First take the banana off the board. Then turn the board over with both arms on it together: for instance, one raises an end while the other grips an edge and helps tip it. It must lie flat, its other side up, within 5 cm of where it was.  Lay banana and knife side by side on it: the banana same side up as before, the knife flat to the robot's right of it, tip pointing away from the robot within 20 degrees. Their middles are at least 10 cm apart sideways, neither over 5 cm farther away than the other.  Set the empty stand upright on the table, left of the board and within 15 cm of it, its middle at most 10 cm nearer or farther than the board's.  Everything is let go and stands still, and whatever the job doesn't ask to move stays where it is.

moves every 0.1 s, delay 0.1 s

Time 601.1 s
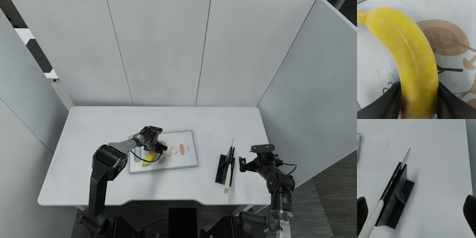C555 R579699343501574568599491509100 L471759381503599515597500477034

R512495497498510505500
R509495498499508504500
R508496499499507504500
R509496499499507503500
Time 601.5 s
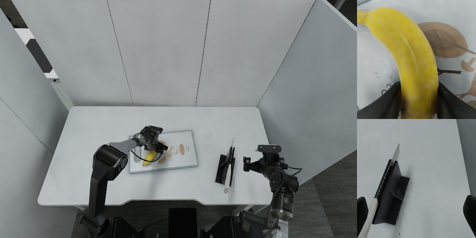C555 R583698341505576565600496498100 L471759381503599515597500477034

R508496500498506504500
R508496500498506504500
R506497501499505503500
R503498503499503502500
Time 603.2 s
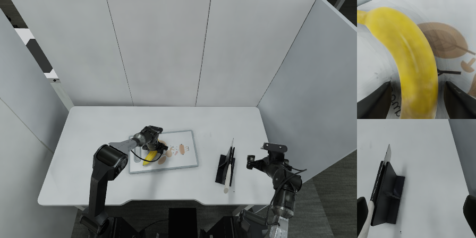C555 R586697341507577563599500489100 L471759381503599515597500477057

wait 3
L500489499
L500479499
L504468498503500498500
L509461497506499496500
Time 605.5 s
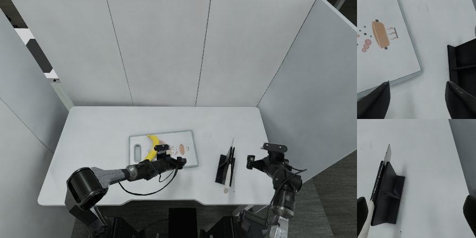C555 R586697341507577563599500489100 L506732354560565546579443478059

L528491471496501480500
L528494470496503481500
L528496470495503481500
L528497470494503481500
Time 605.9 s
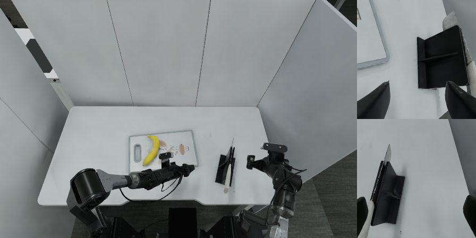C555 R586697341507577563599500489100 L516729344574552542564426479059

L528496471493504482500
L528496472492504482500
L529496472491504482500
L528496474492504482500
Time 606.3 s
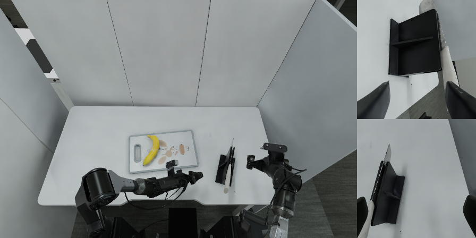C555 R586697341507577563599500489100 L526728335585539535546413484059

L520496482494503487500
L520495489495503488500
L521494493496502488500
L521494493496502488500
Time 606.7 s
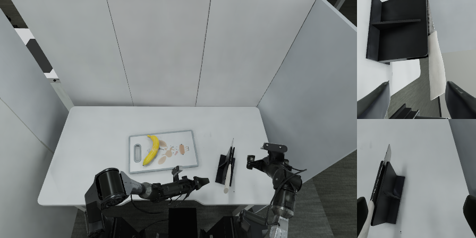C555 R586697341507577563599500489100 L533728329591528530533406490059

L518494493497501489500
L515495497497501491500
L512496500498500492500
L511496502498500493500
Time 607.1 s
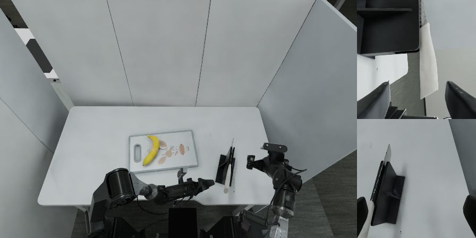C555 R586697341507577563599500489100 L539727327594520527522403494059

L510497501498500494500
L510497501498500494500
L510497501499500494500
L508496501500500495500
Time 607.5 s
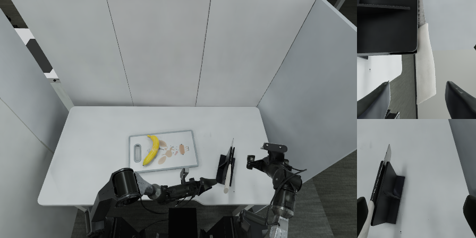C555 R586697341507577563599500489100 L542728327595516527517401497059

L505496500500500497500
L502496500
L502497500
L501497501
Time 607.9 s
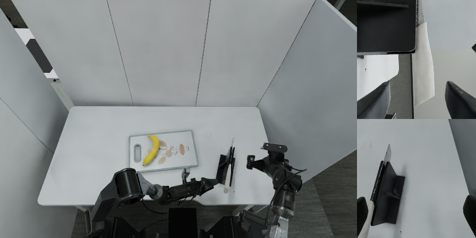C555 R586697341507577563599500489100 L543727327595514526515401498059

L501497501
L501497501
L501498501
hold
hold
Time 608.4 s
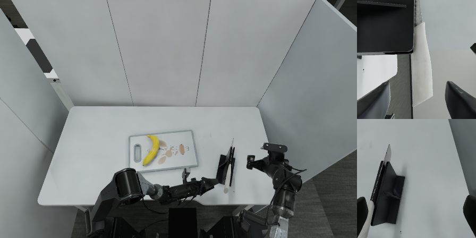C555 R586697341507577563599500489100 L544727327596513526514401498059

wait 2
L508499501499500495500
L516498502498500490500
L522498504498500490500
L523498505497500492500
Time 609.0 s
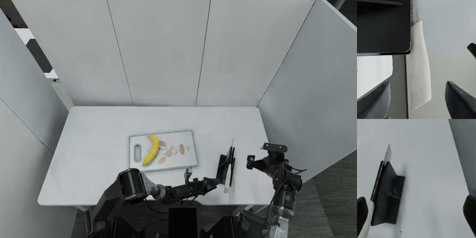C555 R586697341507577563599500489100 L547727327596507526508400498059

L520498506497500494500
L515498505497499496500
L512499504
L510500503
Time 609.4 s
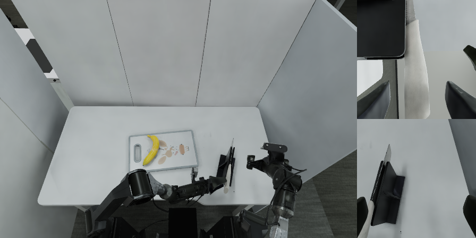C555 R586697341507577563599500489100 L554726329597501526501400499059

L509501504
L508503504
L508503504
L508503504
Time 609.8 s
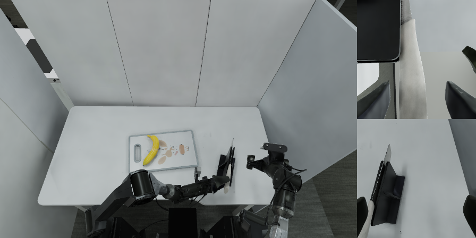C555 R586697341507577563599500489100 L557725330597499526500400499059

L506503503
L503504502
L501504502
L500503502
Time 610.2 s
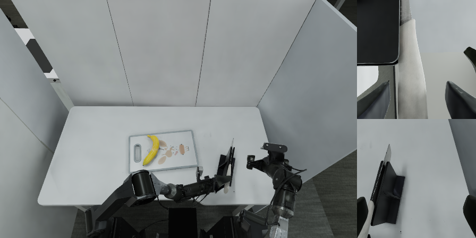C555 R586697341507577563599500489100 L559725330597499526500400499059

L499503502
L499503502
L499502501
hold
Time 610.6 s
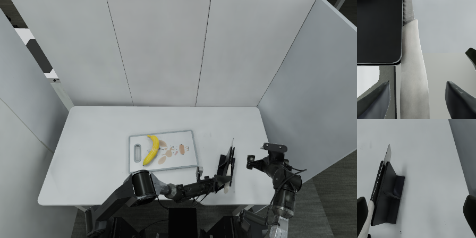C555 R586697341507577563599500489100 L559726330597500526500400500059

hold
hold
hold
R500500500500500501460 L500500500500500500460
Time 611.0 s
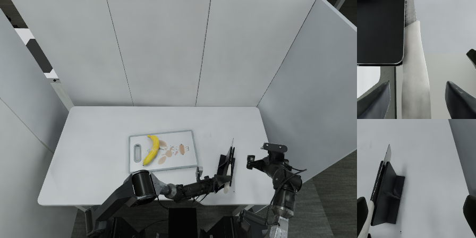C555 R586697341507577563599500489100 L559726331596501526501400501059

R500500500500500500460 L500499500500500500460
R500500500500500500467 L500500500500500500460
R500500500500500500487 L500499500501500500471
L500499500500500500471
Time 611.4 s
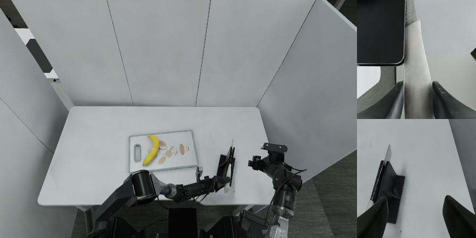C555 R586697341507577563599500489054 L559726331596501526501400501029

L500499500500500500471
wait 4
L500489500
L500479500
L500466500
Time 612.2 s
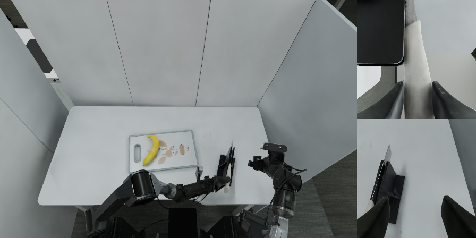C555 R586697341507577563599500489052 L559726331596503527502400501029

L500456499
L499452500
L499452500
L492462505502500502490
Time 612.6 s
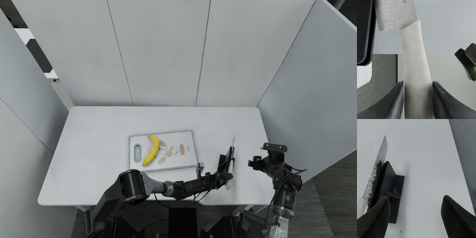C555 R586697341507577563599500489052 L558715331596504527503400502029

L486470510503499506490
L477481517503498511490
L469492523504497515490
L465498525504496517490
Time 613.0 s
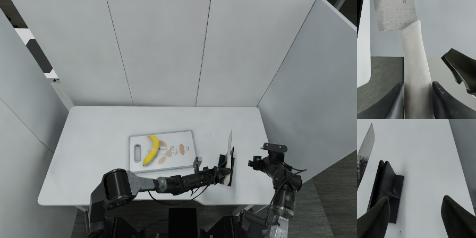C555 R586697341507577563599500489052 L554707334595512529513401502029

L465500525504496517490
L465499525505495517490
L466499524505495516490
L466501524505495517490
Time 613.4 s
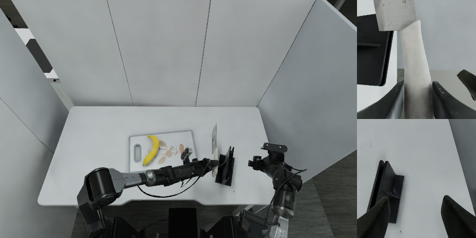C555 R586697341507577563599500489052 L541708342588531535533406502029

L465503525506495518490
L466507525506495520490
L467510525505495520490
R494507499498502503500 L471513524505495521490
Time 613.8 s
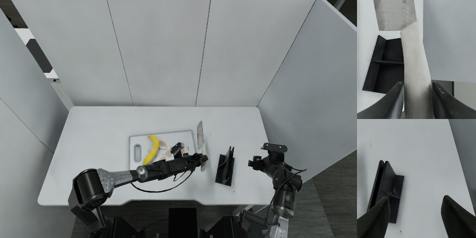C555 R586697341507577563599500489052 L529712349577549541553415503029

R488514499495504506500 L474514524505495521490
R481523498492507507500 L478518522505496522490
R479530496490509507500 L481522520503496522490
R478532496490510504500 L485528517503497523490
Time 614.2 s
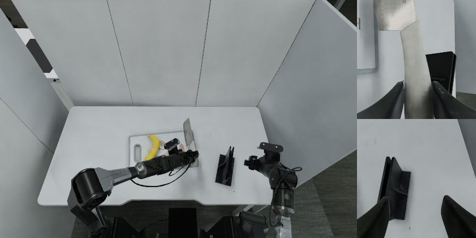C555 R581700341505581559599505485052 L520719356559566546572431505029

R479532496492510502500 L488532515502498524490
R480531497494509500500 L491533512502499524490
R480531497496509498500 L494533510502500524490
R480530497500507496500 L495532509503501525490
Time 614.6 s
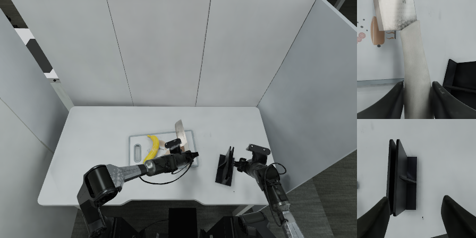C555 R573710340507586551597506476052 L515730359538579548587452509029

R480530498502506495500 L495532509504501525490
R481529498505505495500 L494532510504501525490
R480528499507504494500 L494531510504500524490
R488519500506502496500 L495520508504500517490
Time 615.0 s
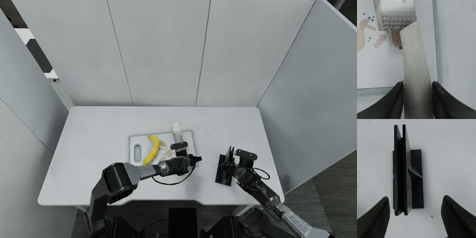C555 R565719339514584552596502471052 L513742361515586548597478509029

R491515500506501497500 L496517507504501514490
R493513500505500497500 L497516507504501512490
R492513499505499497500 L498516507504501511490
R495511499504499497500 L498513506503501508490
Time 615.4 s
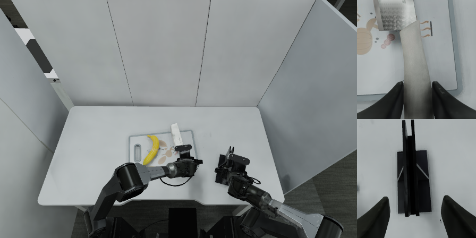C555 R561723339517580557595501470052 L512749362502587550599493509029

R499507499503500498500 L499510506503500505490
R502505499 L500508506503500503490
R503504499 L501507505503500502490
R503504499 L501507505503500502490
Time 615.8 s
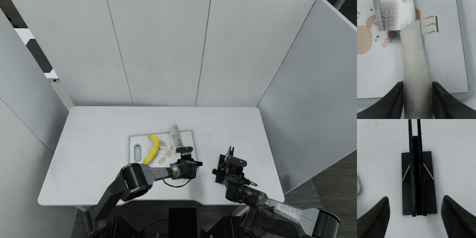C555 R559725339517578560595502470052 L511754362497586551600498509029

R503504499 L501507505
R504504498 L501507505
R503503499 L502505504
R502502499 L502502504
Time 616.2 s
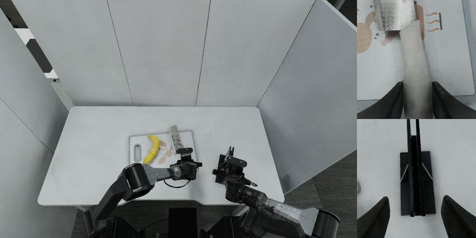C555 R559725339518578560595501470052 L511756363496586551600499509029

L502501503
L502500503
L502500503
L502500503
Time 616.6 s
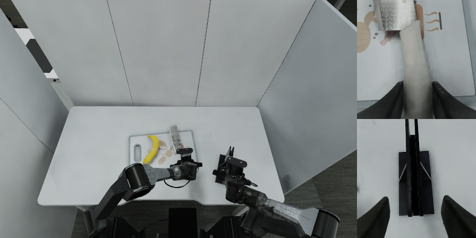C555 R560726339518578560595500470052 L511757363496586552600499509029

L502500503
L502500502
L502499501
L501499501
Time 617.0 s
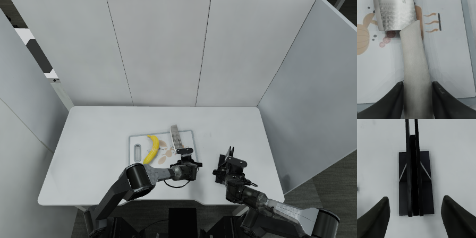C555 R560726339518578560595500470052 L511757363496585553600500508029

hold
hold
hold
L500500500500500500521
L500500500500500500521
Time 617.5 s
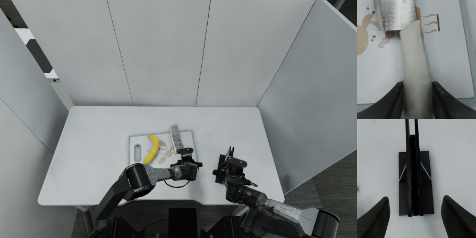C555 R560726339518578560595500470052 L511757363496585553600500508030

L500500500500500500517
hold
hold
hold
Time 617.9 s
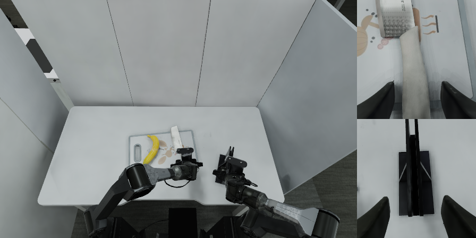C555 R560726339518578560595500470052 L511757364496585553600499508049

hold
L498490499
L497480499
R500508502500499500500 L492469499498501501500
R500516503 L487464498498501502500
R499525505500498500500 L477467497496502503500
R500529506 L468473496494503504500
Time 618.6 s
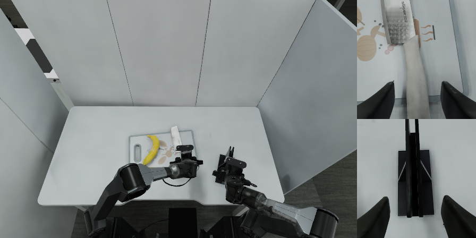C555 R560729339518578560596500472052 L511747363498585553600499506049

R500528505 L460479495492504505500
R500526504500499500500 L457482493492505505500
R500516503 L459486493493505504500
R501508502 L464489493494504503500
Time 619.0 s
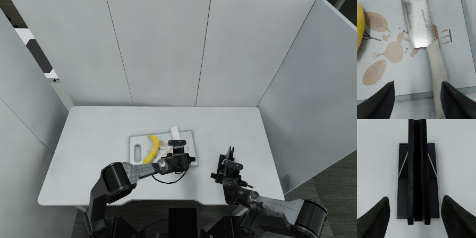C555 R559738341516578560597500474052 L500739362497588547600502502049

R502502501 L470492494494503502500
R503501501 L480496495496502501500
R503501500 L484497496496502501500
R503501500 L485498496497502501500
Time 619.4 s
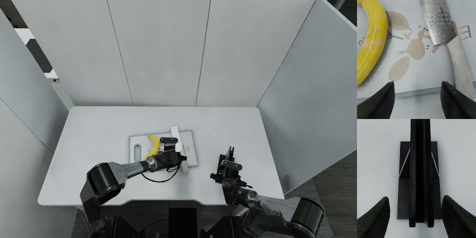C555 R559739341516578560597500475052 L491735361497590543600504499049

R502501500 L485498496497502501500
L486499497
L488499497
L489499497497501500500
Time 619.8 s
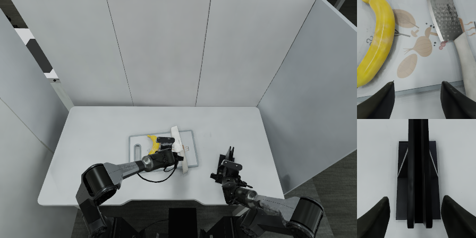C555 R559740341516578560597500474052 L487734360497591542600505497049

L489499497497501500500
L489499497
L492501498
L495501498
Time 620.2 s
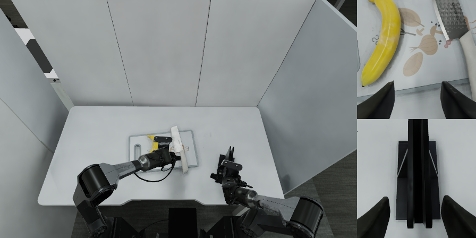C555 R559740341516578560597500474052 L484733360497592540600505496049

L497501498
L498501498
L498502498
L498502498
L498501498
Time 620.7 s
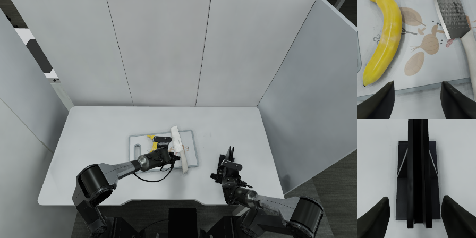C555 R559740341516578560597500474052 L484734359497592540600505496049

hold
hold
hold
hold
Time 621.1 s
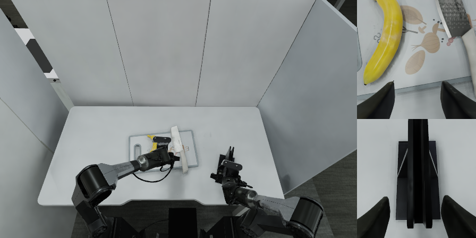C555 R559740341516578560597500474052 L483734359497592539600505496049

R501500500500500500460 L486497499498501500500
R501500500500500500460 L472494497496501500500
R500500500500500500463 L462493497496501499500
R500500500500500500481 L460493496496501499500
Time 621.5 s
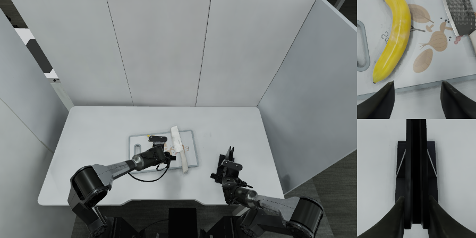C555 R559740341517578560596499474019 L478732359497593537600505495049

R500500500500500500481 L460494496496501499500
R500500500500500500481 L461494495496501498500
R500489500 L461495495497500498500
R500479501 L461495496498499497500
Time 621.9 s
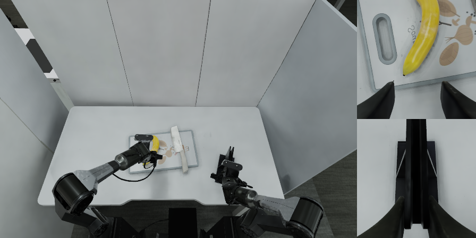C555 R559740341517578560597499474020 L463730357499594533600503495049

R499466501 L461495496499498497500
R498457503 L461495497499497497500
R495456502 L461495496500496497500
R491458501501498501490 L461495497500496497500
